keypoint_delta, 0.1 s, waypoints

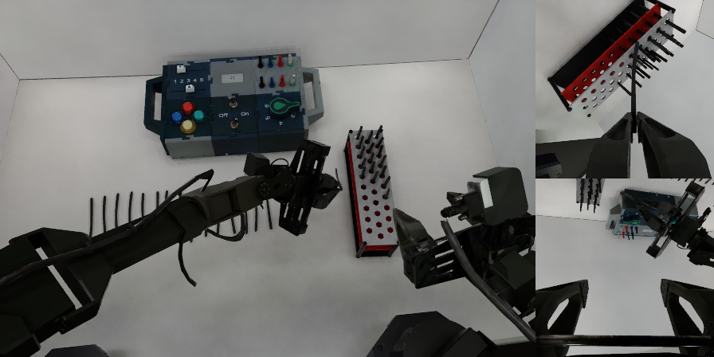R 188 545 218, -30 57 77, -95 -6 -32, 71. L 101 734 337, 65 68 33, 28 -62 73, 3. Camera 931, -2 90 43, 100 2 0

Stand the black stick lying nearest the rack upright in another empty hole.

R500499500 L528445520506506476513495478
